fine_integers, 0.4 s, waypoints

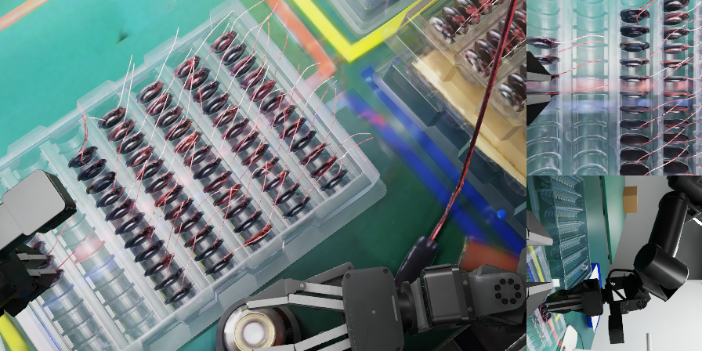R 222 5 177, 50 87 -4, 87 -50 0, 36. L 423 164 63, 0 -26 -97, -100 0 0, 13. Camera 187 32 884, 21 -15 -97, -60 -80 0
22179,550,17679,-16174,-9389,-15547,3622,42316,16428,6310,20775,-20861,2763,1344

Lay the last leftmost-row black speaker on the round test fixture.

22160,552,17696,-16169,-9392,-15559,3690,41599,17117,5852,20749,-20833,2795,1421
